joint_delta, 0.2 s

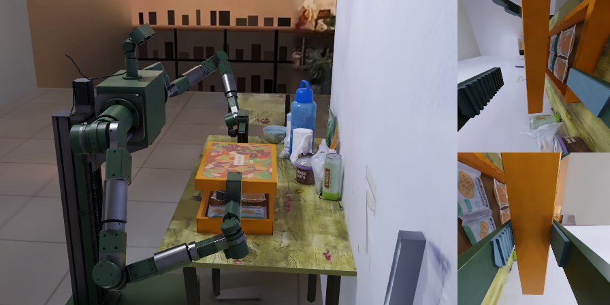R joints -83 50 88 -106 128 81 -160, 379 -240 160, -4 100 -3, 2 3 100, 39. L joints -23 29 68 -125 -37 -44 67, 362 196 158, 3 -100 -8, -1 8 -100, 85. Camera 516 -1777 835, -10 93 -34, 99 10 0

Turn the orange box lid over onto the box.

R500515527492460527545461 L305500629456620605352501
